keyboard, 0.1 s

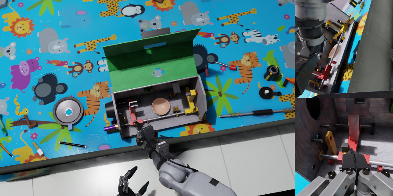R -45 1296 383, -43 49 76, 90 13 42, 0. L -16 1300 175, 61 11 78, 43 78 -45, 99. Camera 1605, 0 93 36, 100 0 0

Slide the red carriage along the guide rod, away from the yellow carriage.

R> r1 w1
